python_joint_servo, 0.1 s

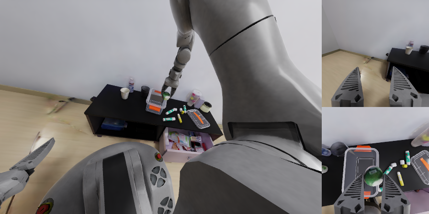R joints 75 16 132 -86 -154 -53 22, 520 -437 462, 15 -12 -98, -56 -83 2, 70. L joints 128 -3 -7 -163 -4 17 -5, 327 259 433, 92 1 -39, 1 -100 0, 119. Base. Head -31 47. Camera 45 -7 873, 56 -50 -66, -43 -86 28
right.servo_j([1.311, 0.286, 2.301, -1.494, -2.685, -0.933, 0.389])
right.gripper.move(0.070)
left.servo_j([2.243, -0.056, -0.127, -2.842, -0.077, 0.299, -0.087])
left.gripper.move(0.119)
base.move(0.000, 0.000, 0.000)
head.move(-0.549, 0.828)

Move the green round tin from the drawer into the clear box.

right.servo_j([1.309, 0.257, 2.329, -1.427, -2.632, -0.948, 0.312])
right.gripper.move(0.029)
base.move(0.000, 0.000, 0.001)
head.move(-0.547, 0.826)
